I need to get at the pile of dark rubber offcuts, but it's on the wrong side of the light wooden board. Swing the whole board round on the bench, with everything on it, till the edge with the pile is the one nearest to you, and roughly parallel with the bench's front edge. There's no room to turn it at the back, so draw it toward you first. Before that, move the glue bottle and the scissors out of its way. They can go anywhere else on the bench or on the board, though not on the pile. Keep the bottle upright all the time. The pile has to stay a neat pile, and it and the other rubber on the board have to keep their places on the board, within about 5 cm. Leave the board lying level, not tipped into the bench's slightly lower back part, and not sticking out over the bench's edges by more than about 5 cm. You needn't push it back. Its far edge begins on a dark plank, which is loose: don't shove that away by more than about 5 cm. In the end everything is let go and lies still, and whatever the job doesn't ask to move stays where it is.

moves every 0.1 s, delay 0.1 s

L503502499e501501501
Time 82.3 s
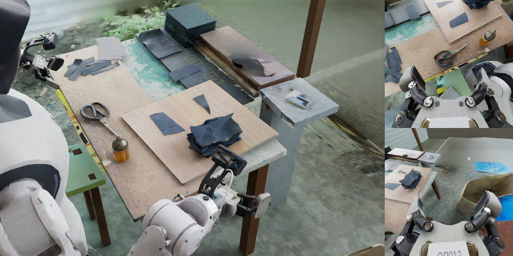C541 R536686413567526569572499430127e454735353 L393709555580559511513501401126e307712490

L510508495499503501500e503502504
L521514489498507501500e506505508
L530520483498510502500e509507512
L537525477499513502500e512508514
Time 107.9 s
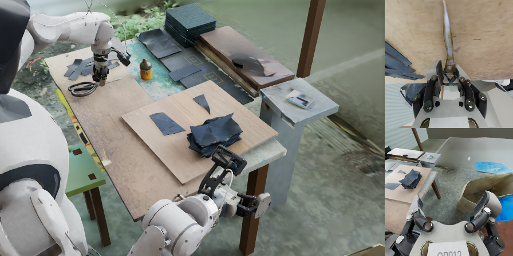C541 R536686413567526569572499430127e454735353 L408755609488599495544501410028e378664549

L501509500
L500508499
L499504499500500500523
L500501500500500500523
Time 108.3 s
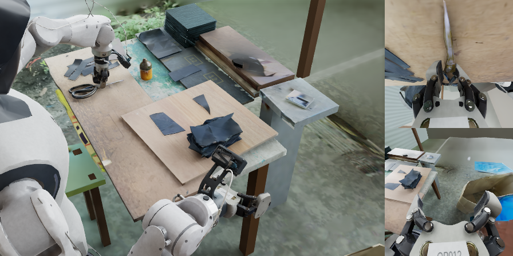C541 R536686413567526569572499430127e454735353 L408758609488599495544501410029e379666549

L500501500500500500520
hold
hold
hold
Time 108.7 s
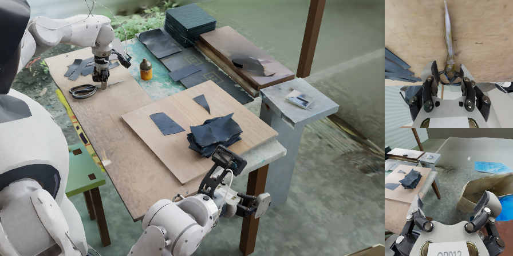C541 R536686413567526569572499430127e454735353 L408758609488599495544501410050e379666549

hold
L500495499
L500488500
L500484501
L499484501500500500506
L499484500500500500506e500486499
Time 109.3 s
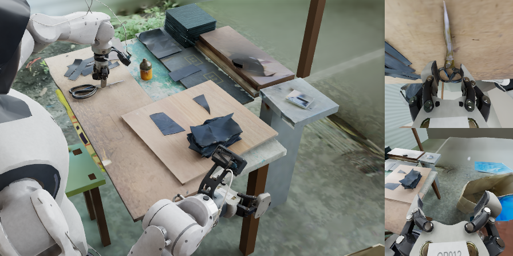C541 R536686413567526569572499430127e454735353 L408754608488599495544500410051e378663549

L499484501e500486499
L498489502
L500496501
hold
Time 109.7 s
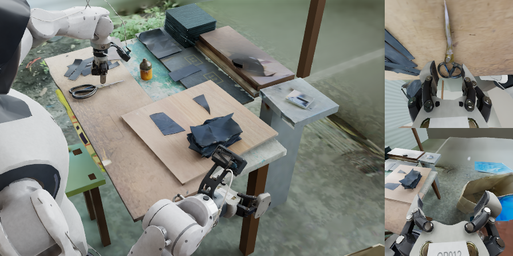C541 R536686413567526569572499430127e454735353 L408750609489599495544500410055e378659549

hold
hold
hold
L518502491499499496500e503498499
L565506467496497485500e508494497
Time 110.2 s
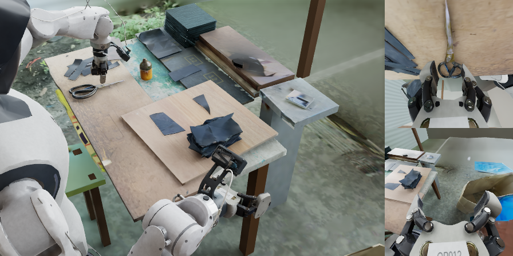C541 R536686413567526569572499430127e454735353 L409750608489599495545500411055e378659549

L612505437492494475500e515488494
L628497417490492473500e519485492
L607490419490492479500e517484492
L567490441493495487500e511489494
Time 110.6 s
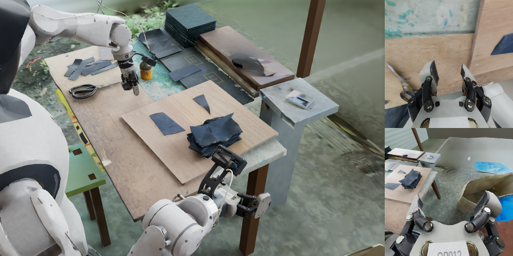C541 R536686413567526569572499430127e454735353 L450751584522597485551476418055e383656547

L526495474497499495500e504494498
L505498494
L501498500
hold
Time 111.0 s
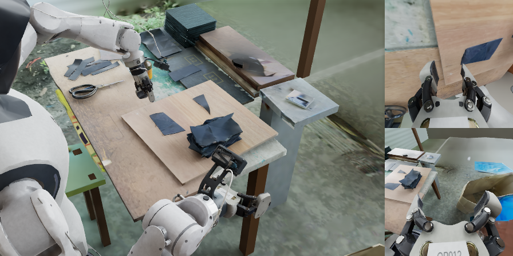C541 R536686413567526569572499430127e454735353 L462749574530594482551468420055e386653546

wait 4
R499499503e501499500
R498495510501498500500e505498502
R495489520502494500500e511495504
R492484530503492500500e517492505
R489481538503490501500e521489506
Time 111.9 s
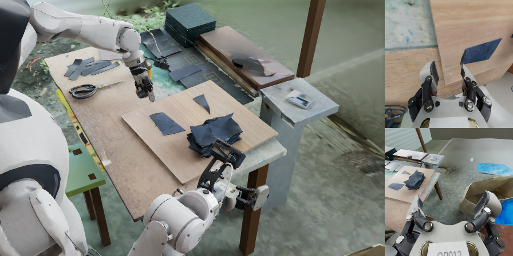C541 R534684419564525573575501434127e457733354 L462749574530594482551468420055e386653546

R485479545503488501500e526485507
R481477548502487501500e529481508
R477477551501486502500e531477508
R474478552499486503500e533472508
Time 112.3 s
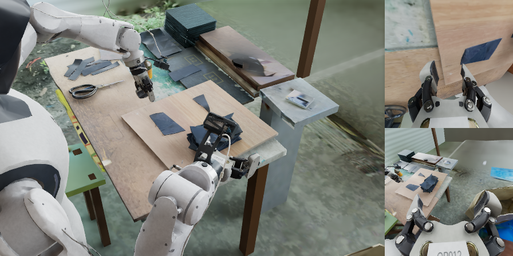C541 R528676437550523584585506448127e467727356 L462749574530594482551468420055e386653546

R472482550497487503500e532468507
R471486546495488503500e531465506
R473491541493490504500e529462504
R476497535491492505500e527459502
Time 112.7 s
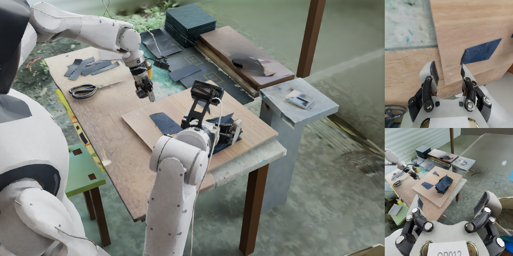C541 R516670456533530590593509463127e478715359 L462749574530594482551468420055e386653546

R480502528489495505500e523457500
R486507521488498506500e520456498
R493510514487501506500e516456496
R501513507487505506500e512457494
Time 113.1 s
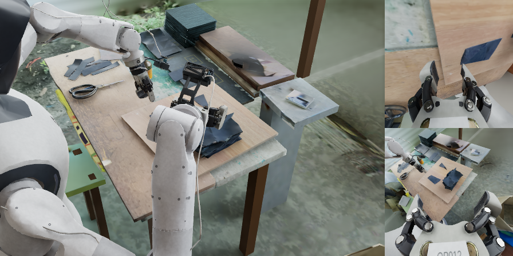C541 R508672466523546586594513467127e487699358 L462749574530594482551468420055e386653546

R506514500488507506500e508459492
R512514493488509506500e504462490
R517513487489511506500e502464489
R519512483490512506500e499467488
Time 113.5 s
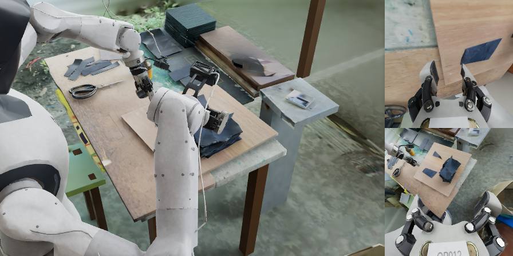C541 R510678466526562574588516456127e490683355 L462749574530594482551468420055e386653546

R521510481492513505500e497471488
R522508479493513505500e496474488
R520506479494512505500e495478489
R518504480496511504500e495483490
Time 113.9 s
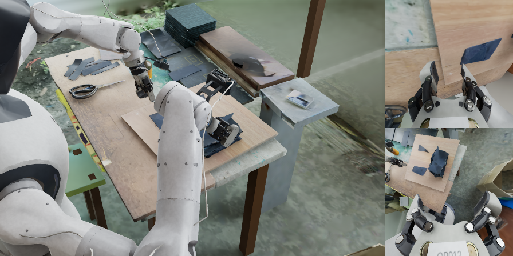C541 R518682458532572562578518439127e489672351 L462749574530594482551468420055e386653546

R514503483497509503500e496487492
R511502487498507502500e497491494
R507500492499504501500e498494496
R503500496e499497498
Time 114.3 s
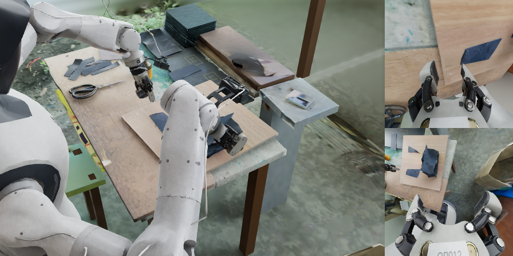C541 R523683452536576555570518430127e488667348 L462749574530594482551468420055e386653546

hold
hold
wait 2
R499504503499499501500e501499503
R494515510497497505500e503498509
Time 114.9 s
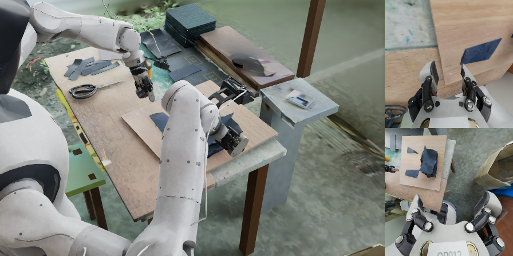C541 R523683452536576554569518430127e488667348 L462749574530594482551468420055e386653546

R487530519495495510500e506497517
R481545526492493515500e508496525
R476556530490491518500e509494533
R473564530489492520500e509493539
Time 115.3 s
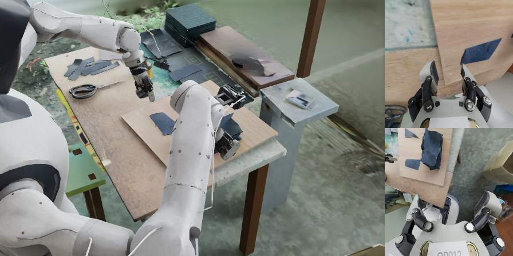C541 R516697460517584551571525434127e490665355 L462749574530594482551468420055e386653546

R472568527487493520500e507493544
R473569524486495519500e505493549
R477566521487498517500e501493551
R485562517488501515500e498493551
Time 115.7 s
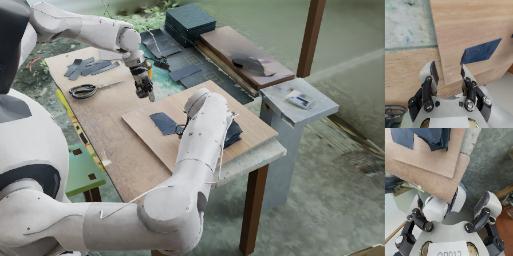C541 R503723471487592536569535436127e492663373 L462749574530594482551468420055e386653546

R494555515489504511500e494494551
R504547515491506505500e490495550
R512538515493506501500e488495547
R519528516496506498500e485496543
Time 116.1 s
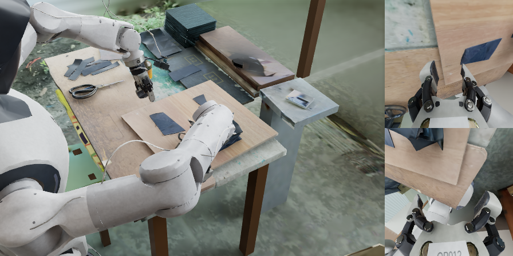C541 R499743479474593526560536429127e489660393 L462749574530594482551468420055e386653546

R523518518498506495500e485496538
R524509518499505493500e485497532
R521503518501503493500e486498526
R517499514501502494500e489499519
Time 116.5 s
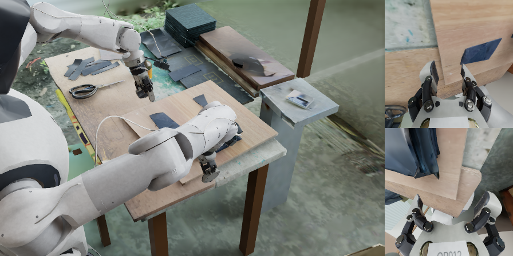C541 R506749487480595526556533424127e484659407 L462749574530594482551468420055e386653546

R512499508501501496500e493500511
R505499504e497500505
R502500501
hold
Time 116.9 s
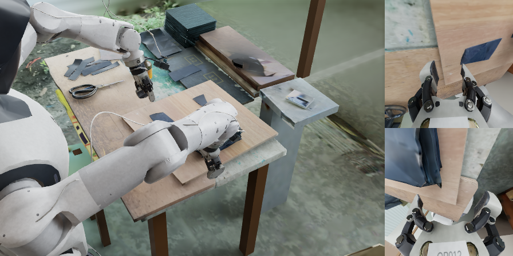C541 R510749490485595528556531423127e481659411 L462749574530594482551468420055e386653546

hold
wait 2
R499503499500500500460 L500503500
R499506498500500500460 L500506500
R499507498499500500460 L500508499
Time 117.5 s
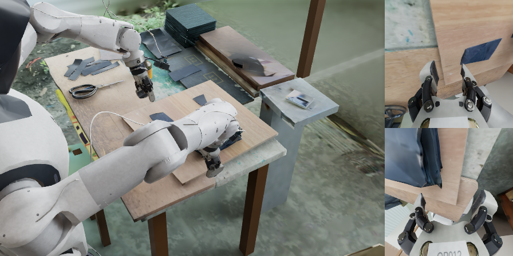C541 R510749490486595528556531424106e481659411 L462749574530594482551468420055e386653545

R499508498499500500460 L500508499
R499507499500500500466 L500507499
R500507499500500500480 L500507500
R500506499500500501493 L500506500
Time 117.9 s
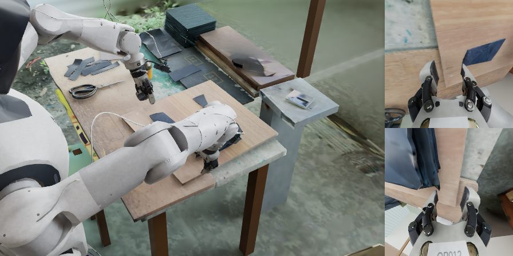C541 R510752490485595528556531423054e482660412 L462752574529594482551468420055e386654545

R500506499 L500505500
R500503499 L501503500
R500503499 L501504500
R501504500 L501505500
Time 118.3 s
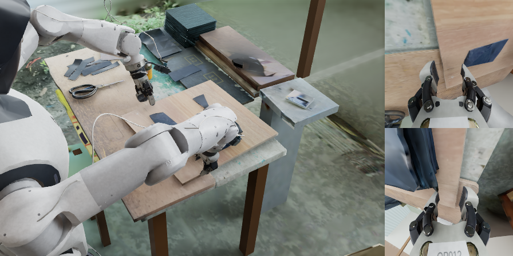C541 R509753490485595528556531423050e482661412 L462753574529594482551468420055e387655545

R501506500 L500505500
R500506499 L500505500
R500504499 L501504500
R500504499 L501504499
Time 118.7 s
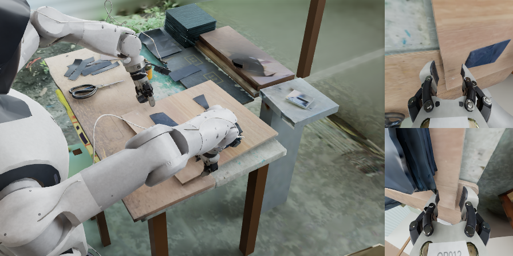C541 R510755490485595528556532423050e482662412 L461755574529594482551468420055e387656545

R500505499 L501504500
R500504500 L500504500
R500504500 L500504500
R500504500 L501504500
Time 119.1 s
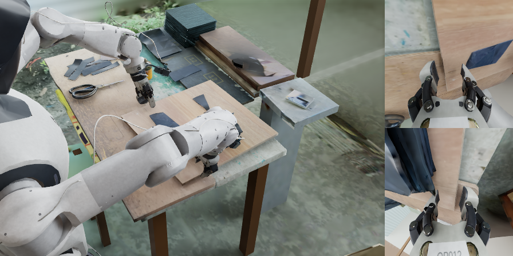C541 R510756490485595528556532423050e482663412 L462756574529594482551468420055e388657545

R500504499 L501503500
R500503499 L500503499
R500503499 L499502499
R500503499 L499502499
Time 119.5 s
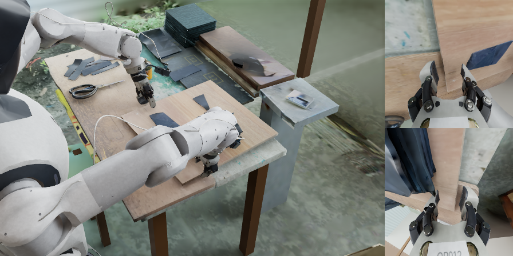C541 R510756490485595528556532423050e482663412 L462756574530594482551468420055e388657545

R500503499 L499502499
R499503499 L499502499
R499503499 L499502499
R499503499 L499502499
R499503499 L499502499
R499503499 L499502499
R499503499 L499502499
R499503499 L499502499
R499503499 L499502499
R497500501 L501499496
R495497504 L503497493
R494498506 L504497492
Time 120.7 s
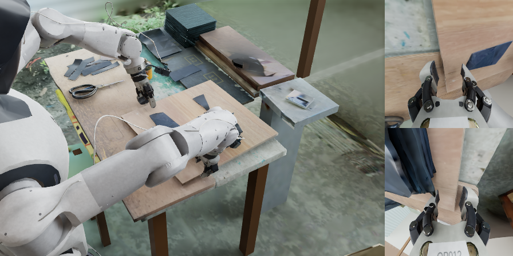C541 R510756490485595528556531423050e482663413 L462756573530594482551468420055e388657545

R494498508 L505498493
R495497508 L507498494
R494496507 L507497493
R493495509 L507497493
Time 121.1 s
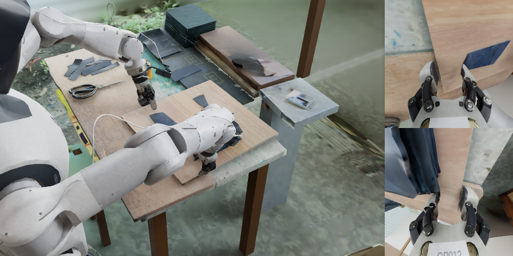C541 R508756492486595527556530423050e481663414 L463756571529594482552469420056e388656545

R491494511 L507496491
R490494510 L505496491
R490494508 L504496491
R487494507 L501497490
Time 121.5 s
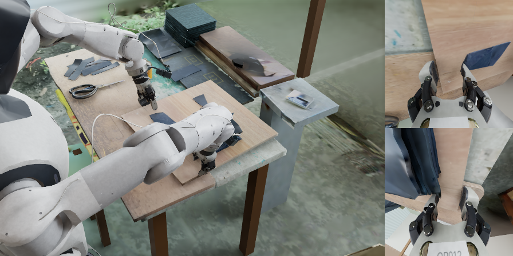C541 R508756492487596526555529422052e480663415 L463756571529594484553470420058e388656545

R486494505 L499497489
R483494504 L496497487
R481494503 L495497487
R479495503 L494497487
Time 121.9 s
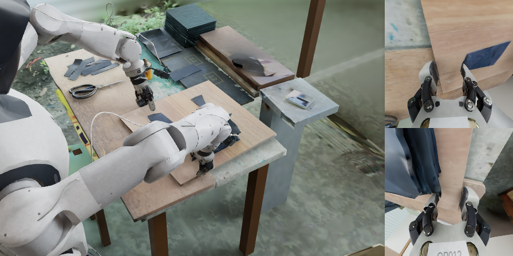C541 R506756491488596526556528422052e481660413 L461756569529594484553470420058e386654546

R479495503 L494497487
R479495503502499502500 L494497487
R479495502 L494497487
R478495502502498503500 L494497487
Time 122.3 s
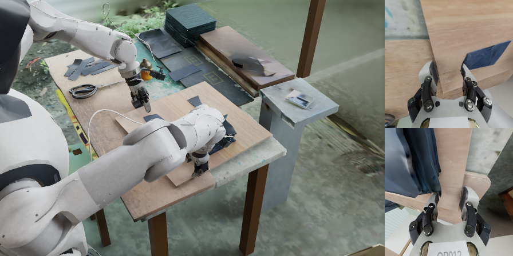C541 R503755489488596526556528422052e481657411 L457756567529594484553470420058e382652547

R478496502501498503500 L493497486
R478496502501499502500 L493497486
R478496502502499502500 L493497487
R478496502502498503500 L494497487
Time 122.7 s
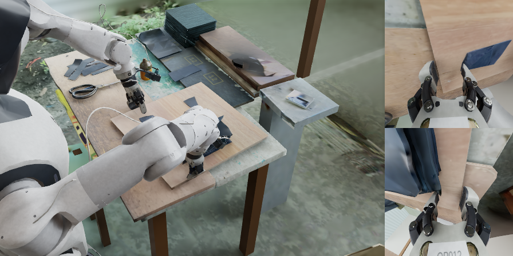C541 R499755487489596526556528422052e482654408 L453756565529594484553470420058e377650547

R478496502502498503500 L494497487
R478496502502499503500 L494497486
R477496501501499503500 L493497486
R477496501501498503500 L493497486
